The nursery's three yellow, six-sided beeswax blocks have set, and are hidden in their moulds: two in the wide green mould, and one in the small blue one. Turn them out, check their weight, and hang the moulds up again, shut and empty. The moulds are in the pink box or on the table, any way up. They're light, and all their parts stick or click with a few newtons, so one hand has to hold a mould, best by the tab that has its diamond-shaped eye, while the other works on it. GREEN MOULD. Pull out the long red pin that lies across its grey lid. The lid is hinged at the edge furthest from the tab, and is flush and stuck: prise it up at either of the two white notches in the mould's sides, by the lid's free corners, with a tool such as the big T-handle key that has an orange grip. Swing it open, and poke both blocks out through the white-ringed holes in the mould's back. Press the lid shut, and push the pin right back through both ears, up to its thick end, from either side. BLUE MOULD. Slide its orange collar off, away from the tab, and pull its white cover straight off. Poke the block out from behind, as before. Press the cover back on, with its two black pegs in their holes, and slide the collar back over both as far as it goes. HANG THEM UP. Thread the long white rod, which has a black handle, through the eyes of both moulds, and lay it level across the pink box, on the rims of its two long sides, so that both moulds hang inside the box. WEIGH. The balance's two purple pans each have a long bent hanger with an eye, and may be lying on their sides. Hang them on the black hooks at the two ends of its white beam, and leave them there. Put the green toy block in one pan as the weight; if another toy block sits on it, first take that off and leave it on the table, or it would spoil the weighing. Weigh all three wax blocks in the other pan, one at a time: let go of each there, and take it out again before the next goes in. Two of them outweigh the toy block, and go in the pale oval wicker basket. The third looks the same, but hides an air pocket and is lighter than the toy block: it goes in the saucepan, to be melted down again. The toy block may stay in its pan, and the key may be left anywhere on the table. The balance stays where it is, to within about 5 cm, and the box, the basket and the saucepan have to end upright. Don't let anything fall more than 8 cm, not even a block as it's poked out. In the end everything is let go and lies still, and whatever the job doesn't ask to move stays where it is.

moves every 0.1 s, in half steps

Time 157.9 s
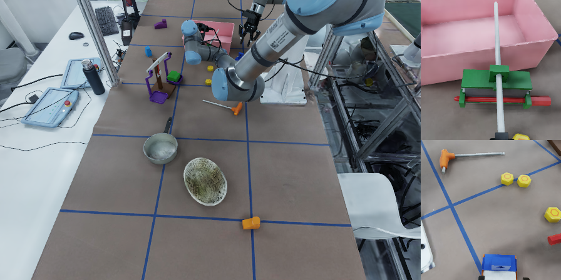C553 R555720591470584455416499554044 L493724574518583553595500468015

hold
hold
hold
hold
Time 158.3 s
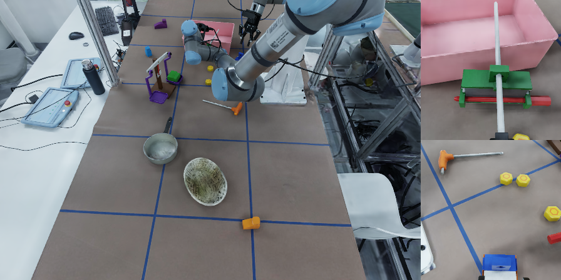C553 R555719591470584455417500555044 L493724574518583553595500468015

hold
R492518490
R485536481
R479558469
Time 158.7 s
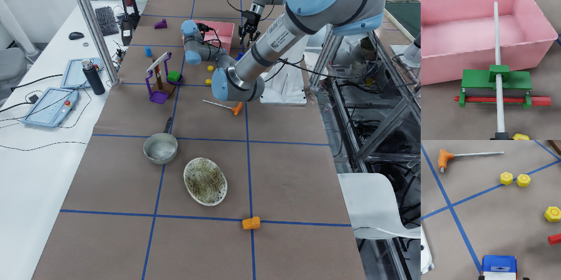C553 R554721591470584455416500555044 L493724574518583553595500468015

R474572459
R474572461
R476566463
R481556469
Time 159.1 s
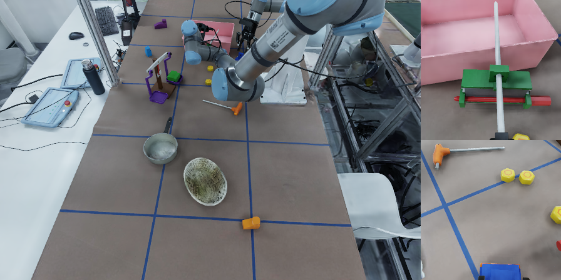C553 R551729586470584455416500555044 L493724574518583553595500468015

R485546475
R489532482
R493522488
R496512492500500500460
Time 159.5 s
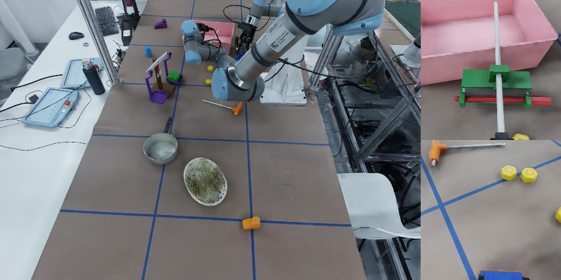C553 R550733584470584455416500555044 L493724574518583553595500468015

R498508494500500500460
R500504496500500500460
hold
R500502500500500500471
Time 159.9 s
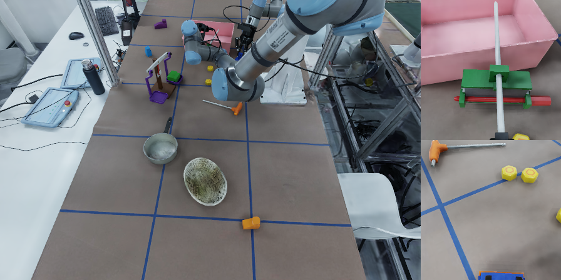C553 R550734583470584455416500555029 L493724574518583553595500468015

R500502500500500500471
R500502500500500500471
hold
R500474502
R500446504
R493416520502498500490
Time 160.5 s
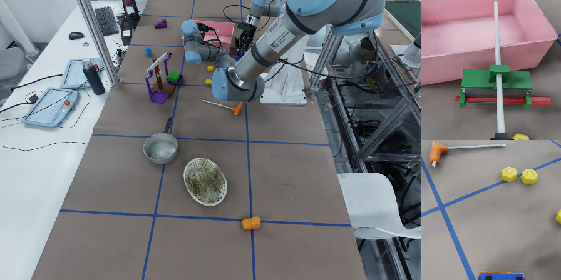C553 R550732583470584455416500555029 L493724574518583553595500468015

R486392537500496500490
R473376569500492500490
R462366596500490500490
R453358618500488500490
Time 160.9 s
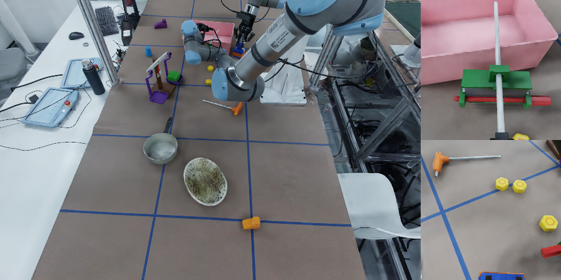C553 R547718591471584454415499552029 L493724574518583553595500468015

R448354630500486500490
R442360643500486500490
R441366651500484500490
R435388663498484500490
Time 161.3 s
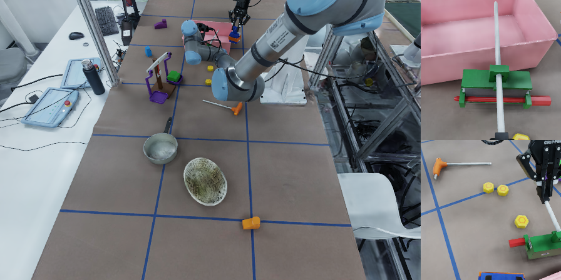C553 R539702607474584453412499547029 L493724574518583553595500468015

R431408673498482500490
R430446681498482500490
R428480689500480500490
R426512691500480500490
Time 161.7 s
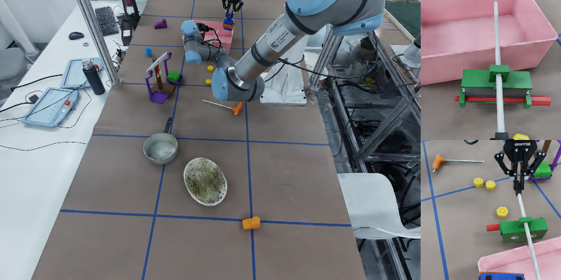C553 R530695629478584451409500540029 L493724574518583553595500468015

R426536691500480500490
R435566663498484500490
R446590636498486500490
R464610592498490500490
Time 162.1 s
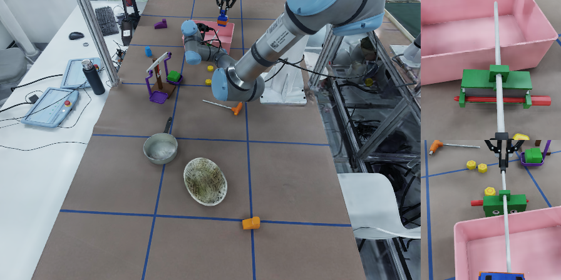C553 R522702649482584449406500534029 L493724574518583553595500468015

R478622555498494500490
R487624529
R494626510
R496612494
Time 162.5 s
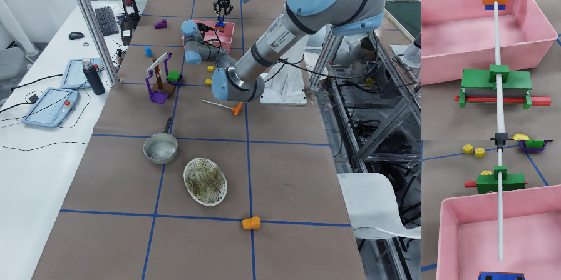C553 R520716654483584448405500532029 L493724574518583553595500468015

R493598482
R495568482
R497542484
R500524490
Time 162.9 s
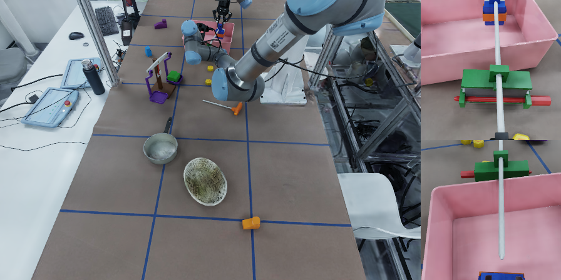C553 R519725652483584448405500532029 L493724574518583553595500468015

R500512494
R500506496
hold
hold
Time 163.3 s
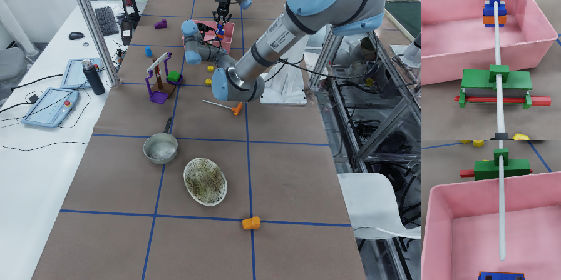C553 R519727652483584448405500532029 L493724574518583553595500468015

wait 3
R498498492
R495498486498500502490
R493498478
R491498472
R493498476
R495498482
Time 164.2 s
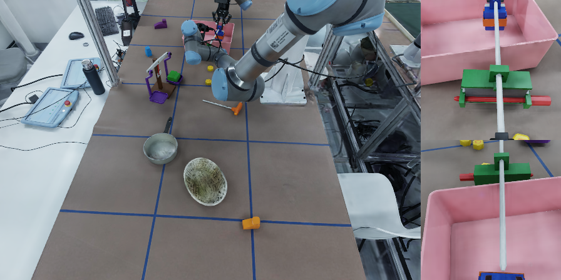C553 R518727649482583448405499532029 L493724574518583553595500468015

R495500482
R493500478
R491500474
R491500472
